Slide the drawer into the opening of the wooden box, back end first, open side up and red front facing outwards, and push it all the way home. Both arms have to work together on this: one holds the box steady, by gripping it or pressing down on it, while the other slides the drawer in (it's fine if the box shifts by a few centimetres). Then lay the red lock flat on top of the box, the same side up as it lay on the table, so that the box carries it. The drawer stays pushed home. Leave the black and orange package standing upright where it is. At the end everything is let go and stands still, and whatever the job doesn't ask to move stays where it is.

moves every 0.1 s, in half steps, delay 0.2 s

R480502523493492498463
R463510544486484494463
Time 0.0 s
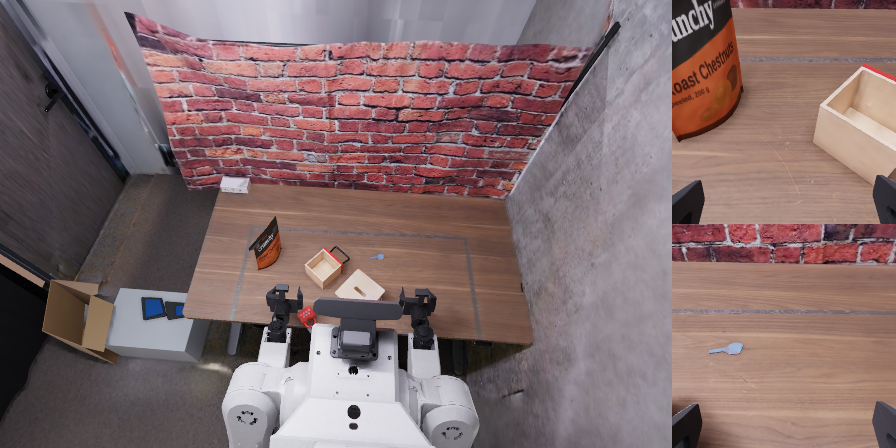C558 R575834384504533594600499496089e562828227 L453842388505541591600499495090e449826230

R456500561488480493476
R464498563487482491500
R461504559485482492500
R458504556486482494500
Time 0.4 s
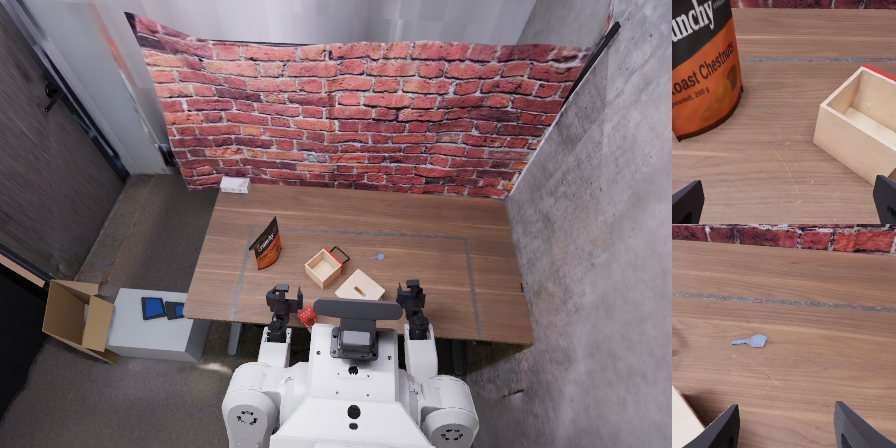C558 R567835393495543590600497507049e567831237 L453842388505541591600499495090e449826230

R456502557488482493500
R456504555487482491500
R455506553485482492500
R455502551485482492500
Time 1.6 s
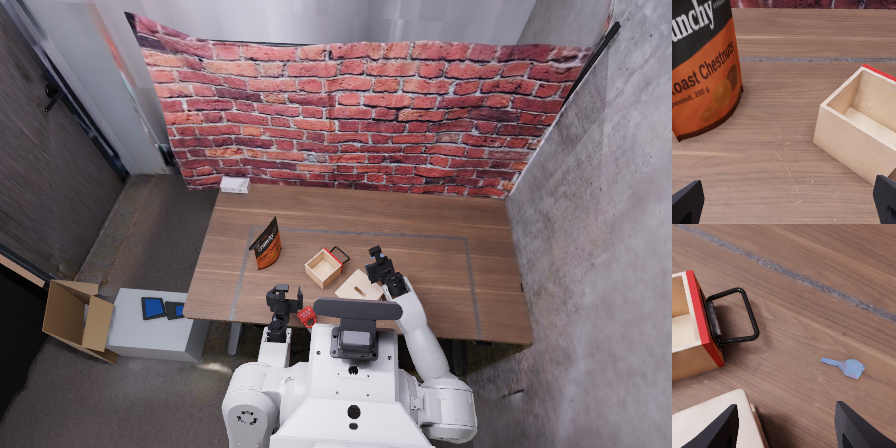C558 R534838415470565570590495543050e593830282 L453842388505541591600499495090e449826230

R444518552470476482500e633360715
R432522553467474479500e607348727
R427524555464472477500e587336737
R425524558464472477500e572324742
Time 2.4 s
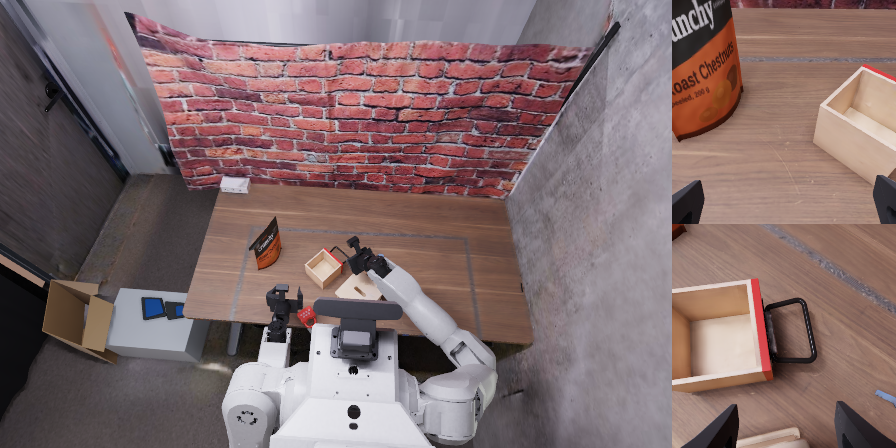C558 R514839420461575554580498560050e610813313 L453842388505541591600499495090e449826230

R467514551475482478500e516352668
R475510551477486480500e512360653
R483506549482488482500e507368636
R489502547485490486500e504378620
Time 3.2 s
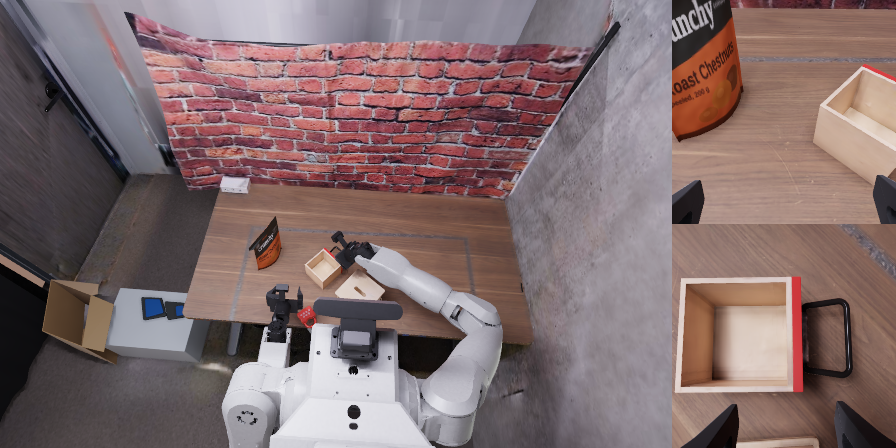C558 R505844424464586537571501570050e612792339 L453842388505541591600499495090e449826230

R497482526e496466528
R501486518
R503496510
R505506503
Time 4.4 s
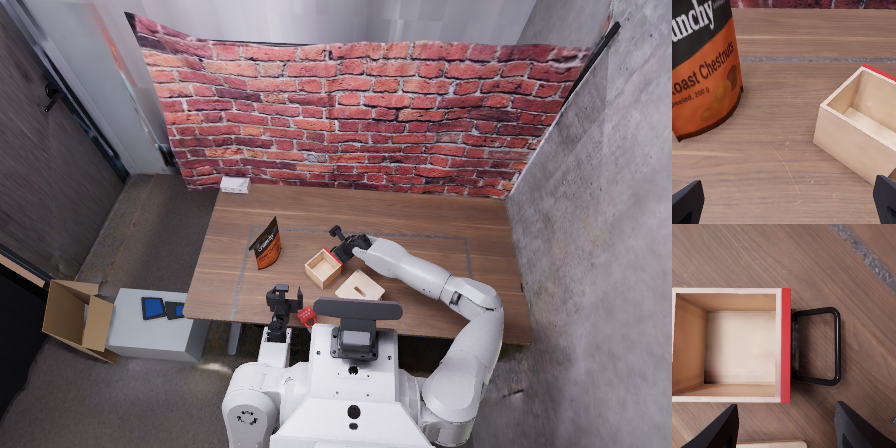C558 R504841428465587535571500571050e610784346 L453842388505541591600499495090e449826230

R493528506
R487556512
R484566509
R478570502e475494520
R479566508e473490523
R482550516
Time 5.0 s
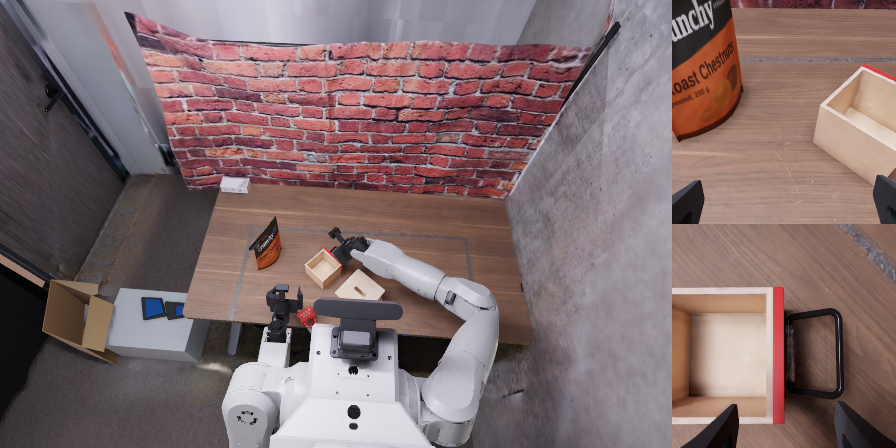C558 R502855429465587535571500570050e607786347 L453842388505541591600499495090e449826230

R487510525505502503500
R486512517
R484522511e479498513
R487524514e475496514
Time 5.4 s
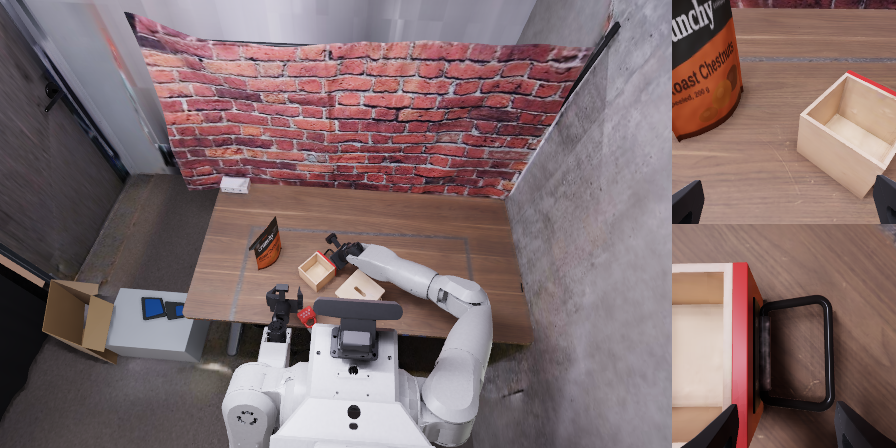C558 R500862431465587535571501570050e602786350 L453842388505541591600499495090e449826230

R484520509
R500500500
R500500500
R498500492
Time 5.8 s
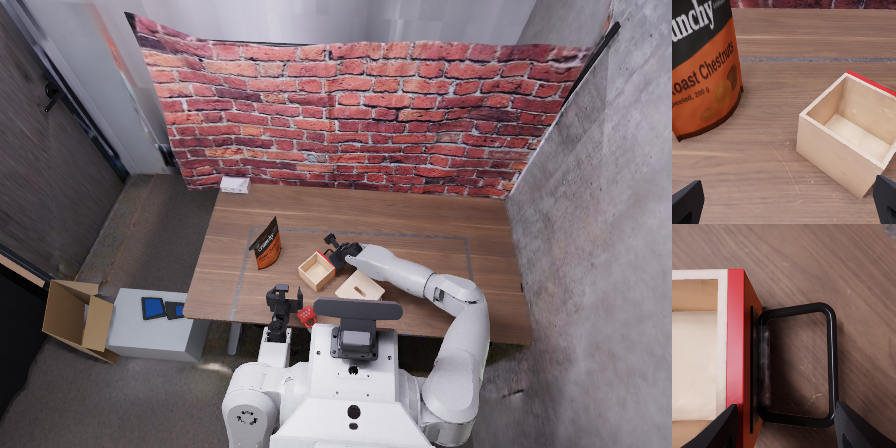C558 R498865434465586536572500570050e600786351 L453842388505541591600499495090e449826230

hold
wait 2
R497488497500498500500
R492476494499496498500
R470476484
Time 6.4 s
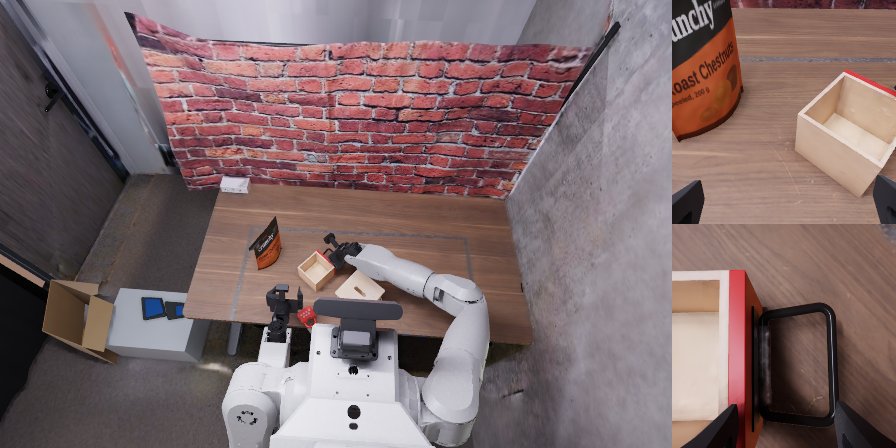C558 R498865433465586536571500570050e600786351 L453842388505541591600499495090e449826230

R456484480
R462492484
R467506493
R480522502
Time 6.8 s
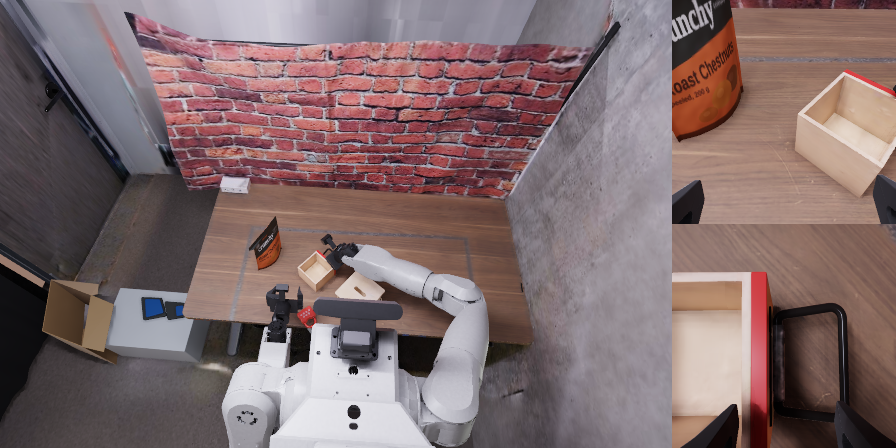C558 R493862430465587536570499571050e599786351 L453842388505541591600499495090e449826230

R488526510
R490524507
R489512505
R488508503
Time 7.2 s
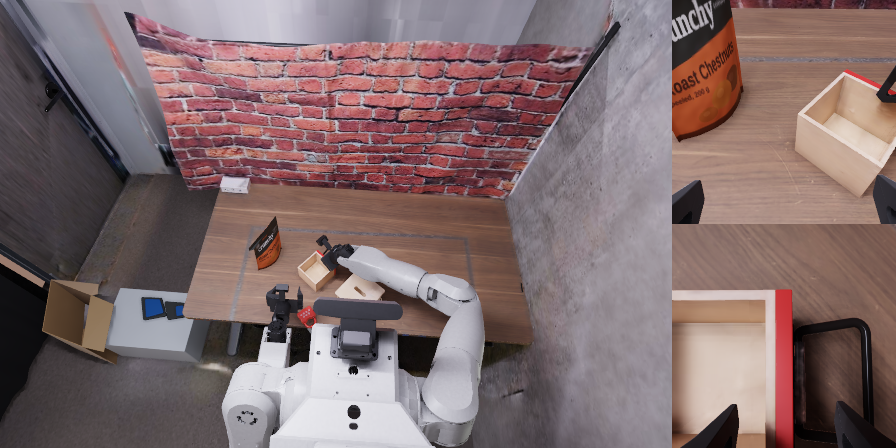C558 R491866431465587535570500571050e595788352 L453842388505541591600499495090e449826230

R490510503
R491512505
R490514503
R490512503
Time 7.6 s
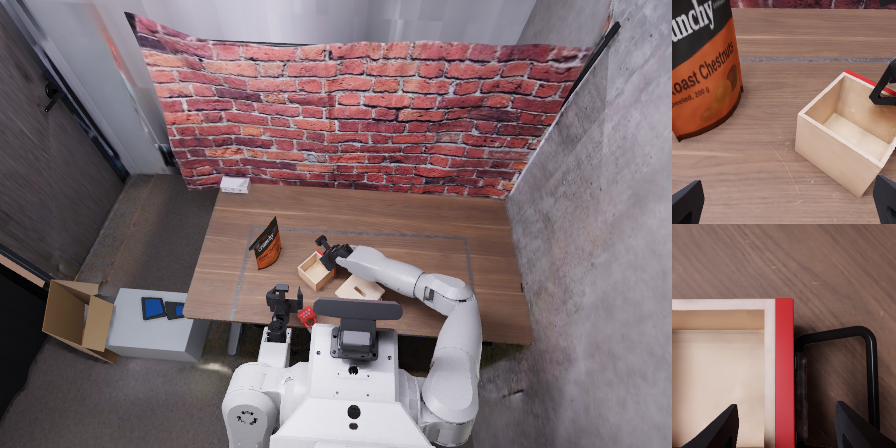C558 R490868432465587535570500571050e593788352 L453842388505541591600499495090e449826230

R492506502
R496500501
hold
hold
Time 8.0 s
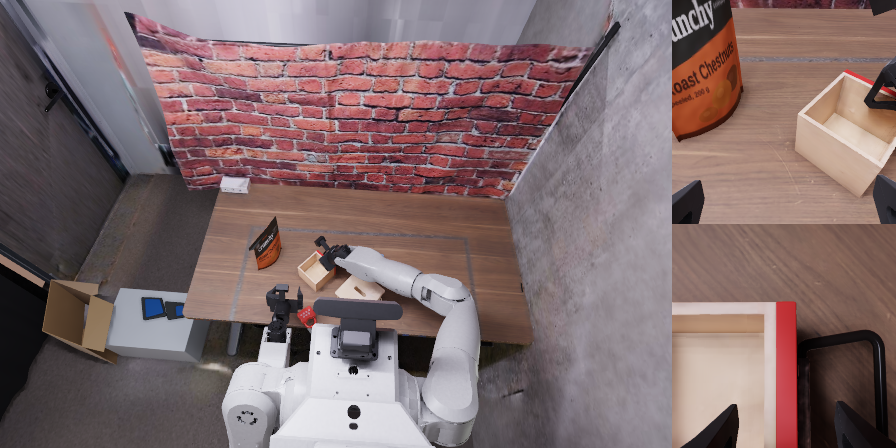C558 R489870432465587535570500571050e591789353 L453842388505541591600499495090e449826230

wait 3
R498498499500500500460
R498498501500500500460
R500500500500500500463
R501500502500500500484
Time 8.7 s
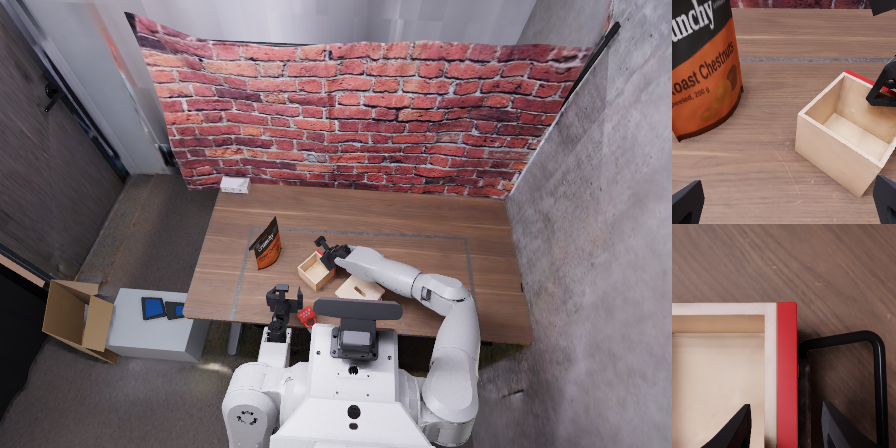C558 R489870432465587535570500571016e591789353 L453842388505541591600499495090e449826230

R500498500500500500485
R498498501500500500485
R500500500500500500485
R500478500
R498456501
R521448508
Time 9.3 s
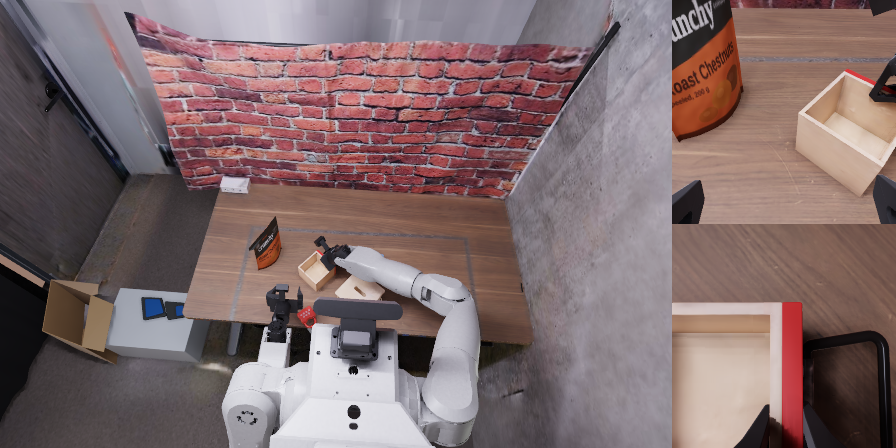C558 R489870432465587535570499571015e592788353 L453842388505541591600499495090e449826230

R547442526501498504490
R566440541 Le484500501
R576458553504498501490 L529504500498510501500e471500502
R572476552 L558506499497520503500
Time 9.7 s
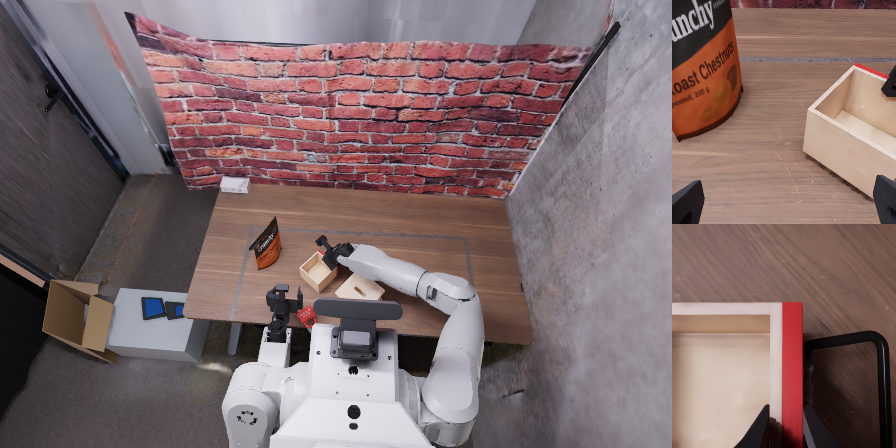C558 R494863432464588532569502573015e597785353 L453842388505541591600499495090e448826230

R566486547502496501490 L570506498497524503500
R562488553504496501490 L568508499497522503500
R557484558502496501490 L565506502497522503500
R555478565504496501490 L566508503495522504500
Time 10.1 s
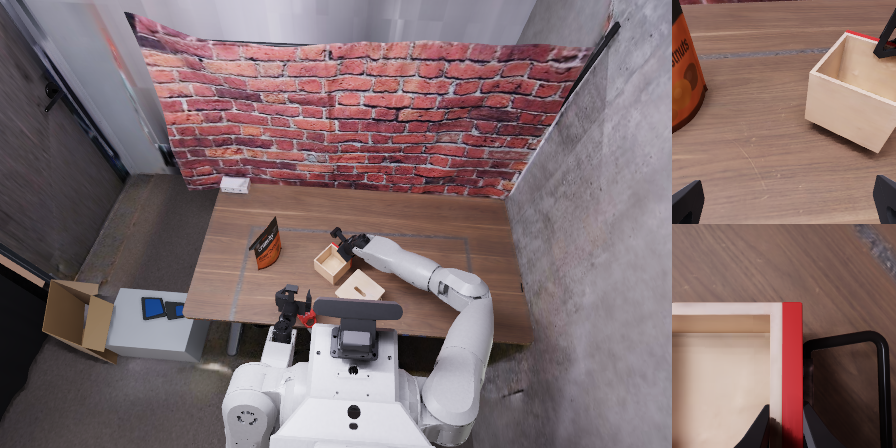C558 R508863439463588531566501575015e603779354 L466844387518543589598499481090e443826231

R556478569504496501490e502488506 L566506503495522504500
R555478567e497496503 L566506503497524503500
R554488557502498501490 L565506502497524503500
R562498525500494500490 L563508502497522505500
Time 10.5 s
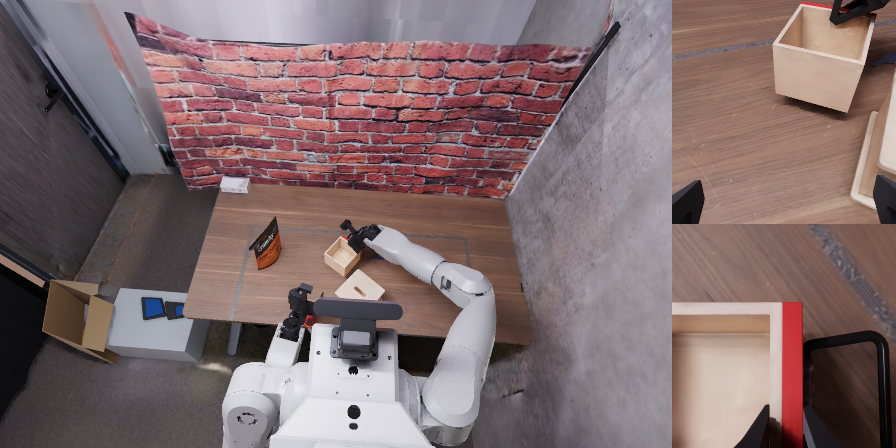C558 R519860451462587532563500577015e605776355 L480845386532546583594499465090e439828236

R570492511 L566506503497522505500
R568482503501496504490e545502474 L566506503497522503500
R575488494502496501490e552508464 L564504504497522503500
R577504477502498501490 L564506504497522505500
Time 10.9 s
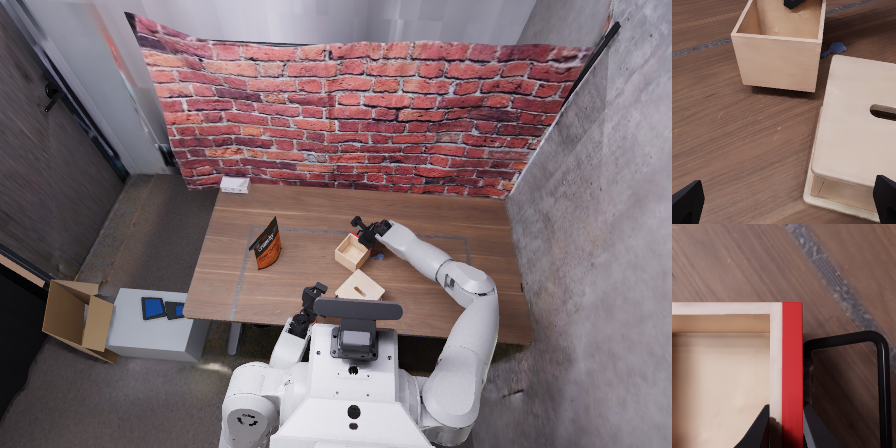C558 R530861453461588528560501580015e609775353 L495847386544549575587500450090e435830243

R569520457499496502490 L566506503497522503500
R561524453499494502490 L564506506499518502500
R560522455 L561508509499514502500
R554514463500496500490e541514456 L560508505499512502500
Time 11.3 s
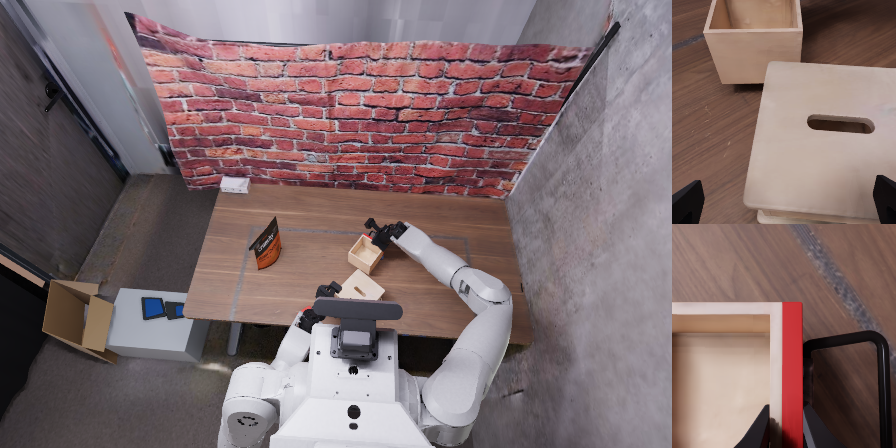C558 R544864447460587529558500582015e618776346 L508848386553552567578500438090e433832251

R536500481e526514467 L537506506499508502500
R526500482 L528508510
R522504475 L525516513
R516498476 L527518513
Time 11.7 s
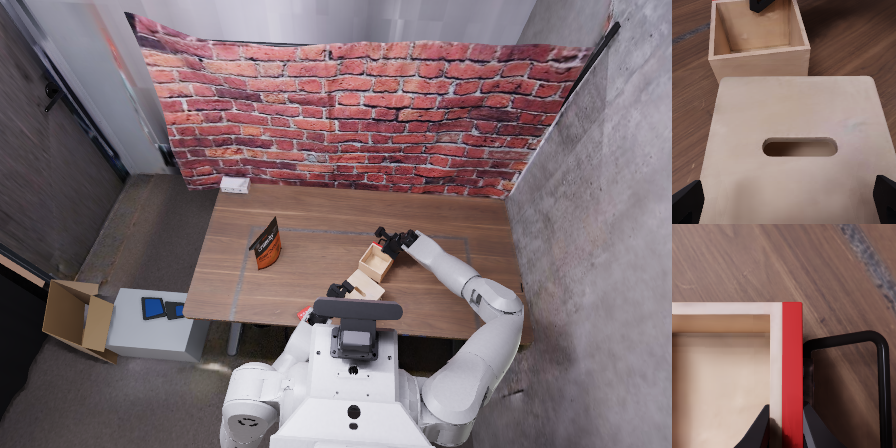C558 R554867441461588528557499582015e625777339 L517850386557554562574500433090e435833257

R516496483 L524512510
R517496489 L515508510
R514496492 L513506509
R510496493 L513506509
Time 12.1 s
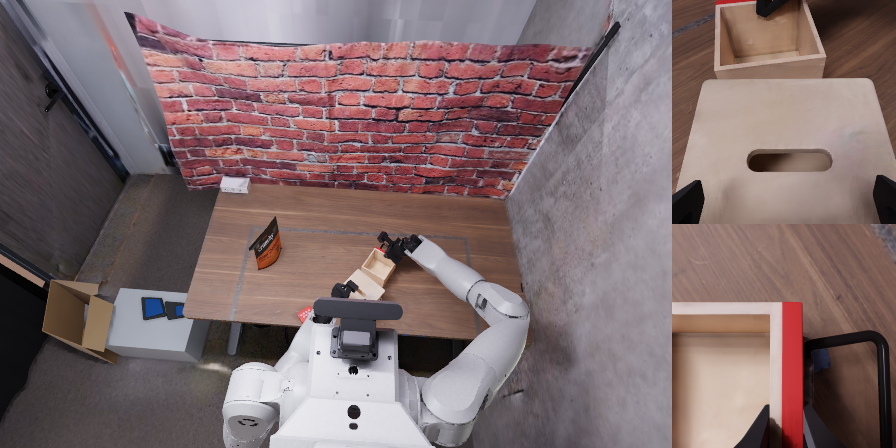C558 R556868437460588527556500583015e629777336 L521854388557554562574500432090e438834259

R508494491 L513506509
R508494491 L512506507
R508496493 L512506507
R508496498e505506488 L507502504
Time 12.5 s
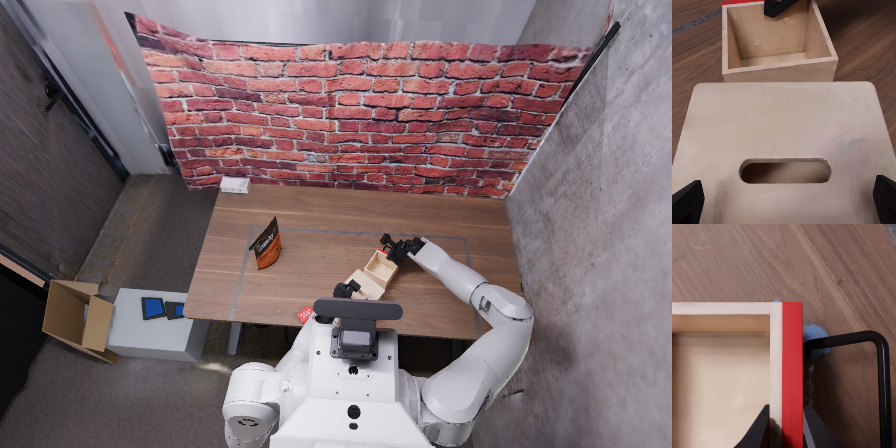C558 R558868434460588527556500583015e631777334 L523855389557554562574500432090e440834260

R502494501e502506493 L503498503
R497492503
R496494501
R494492502
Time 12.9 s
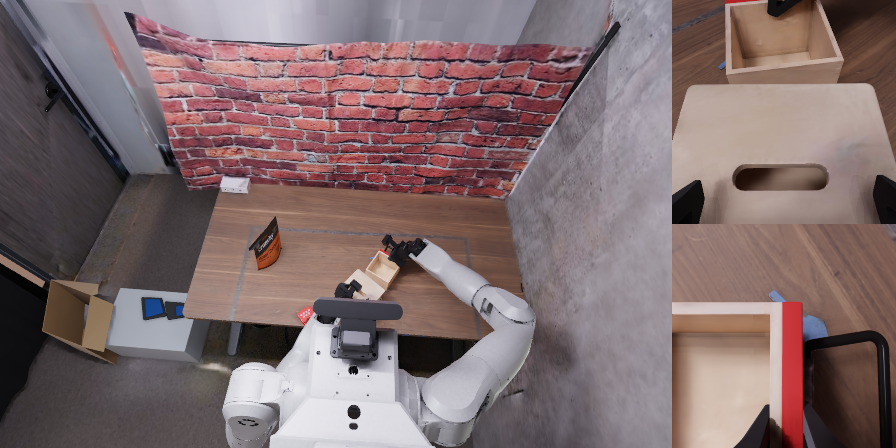C558 R559868434461588528556499583015e631778333 L524856389557554562574500432090e440835260

R495492504
R497492503
R499494502
R499494502
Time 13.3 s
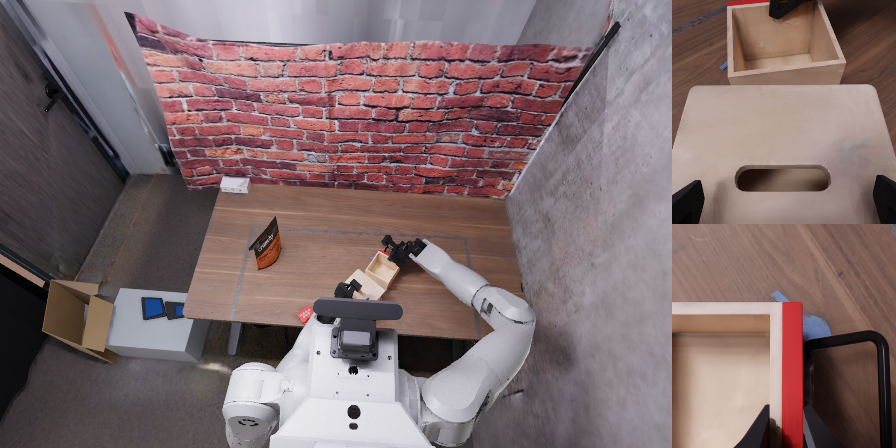C558 R559868434460587528556500583015e631778333 L524856389557554562574500433090e440835260

R501496502
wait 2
R498498499 L497510497
R494498495 L491518492
R491498492 L488526487
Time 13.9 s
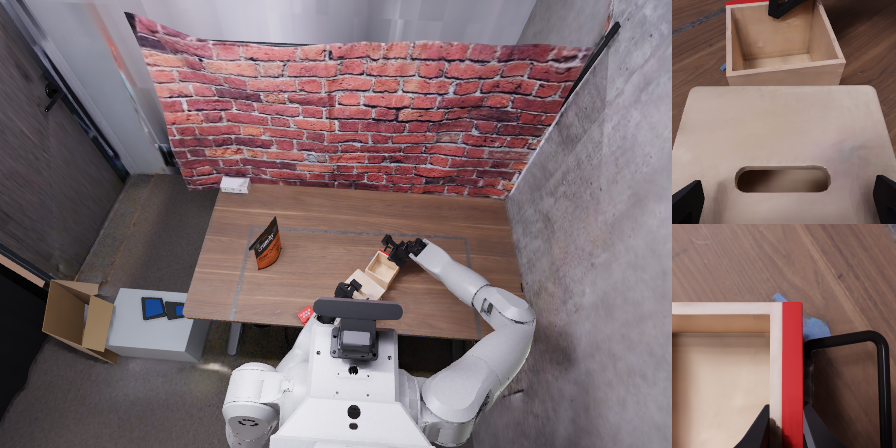C558 R559868434460587528556500583015e632777333 L524855389557553563574500433090e440835260

R491500490499500502490 L485530486
R493502490 L482536482
R497504490 L483532486
R497506488 L486526489
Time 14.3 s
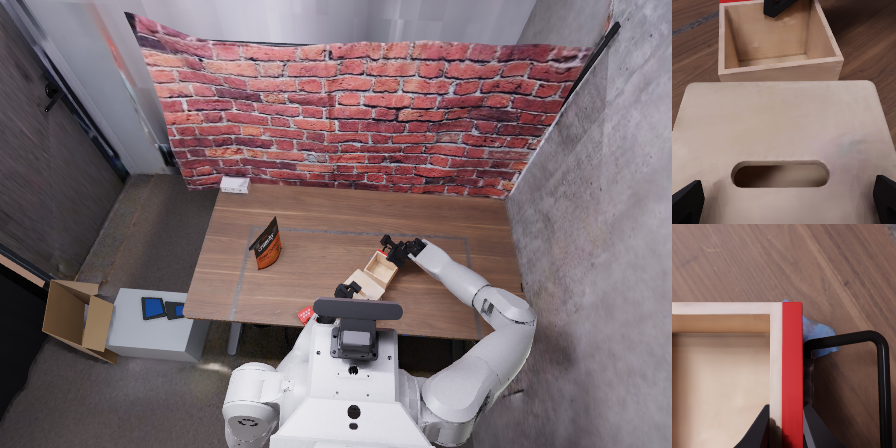C558 R557866433458587528556500583015e632777333 L523859388557552563574501432090e440834259

R497508490 L486526489
R498506494 L486530487
R501506496 L483534484
R501506498 L482538482495498504500
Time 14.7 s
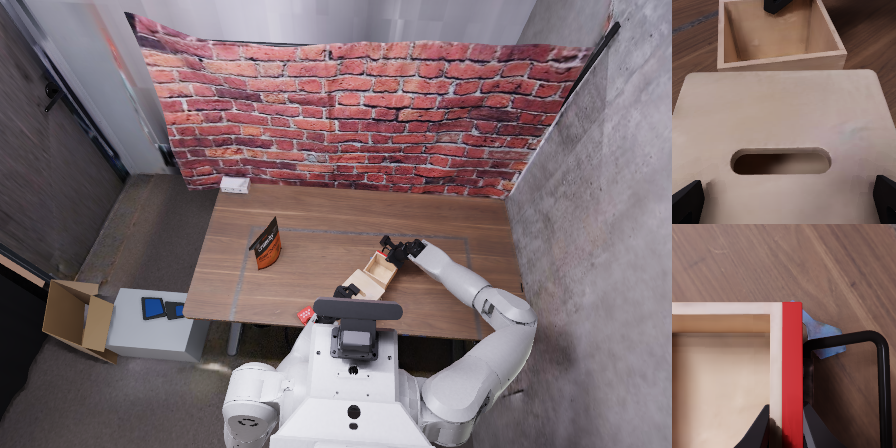C558 R556866432458587527556501583015e632777332 L523859388558550564573501432090e439834257

R499504498 L482540482493498504500
R501504498 L483538484493498504500
L483538486491500505500
L485538486491500505500
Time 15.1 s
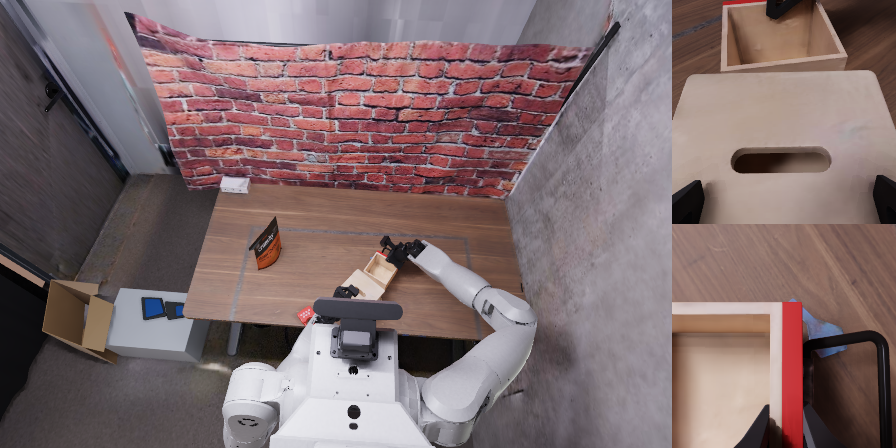C558 R556867432458587527556501583015e632778332 L523859387559548565574502432090e438834257

L485538486492498507500
L483538486492498507500
L485538486489500505500
L485538486489500505500
L485538486492498507500
R495502497 L483538486492498507500
R492502494 L485538486489500505500
R488502489 L485538486489500505500
R485500486 L485538486492498507500
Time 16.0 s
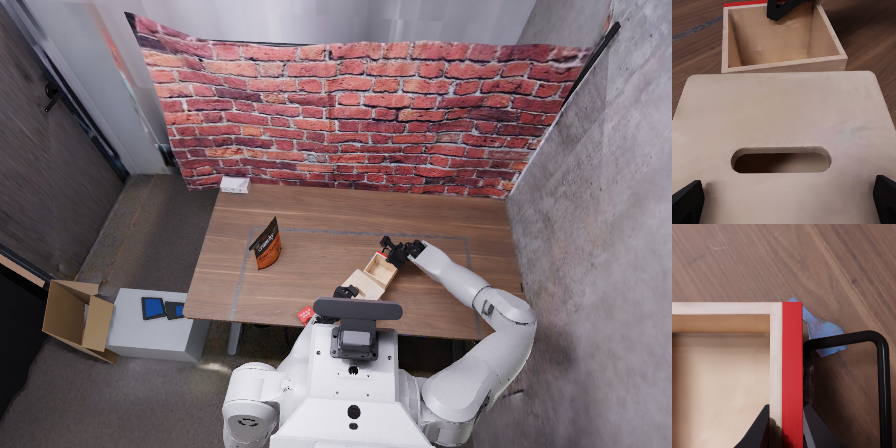C558 R557867432459587528556500583015e632778332 L523859387559548565574502432090e438834256

R485500486 L483538486492498507500
R490500488 L485538486489500505500
R493500490 L485538486489500505500
R489498493 L483538486492498507500
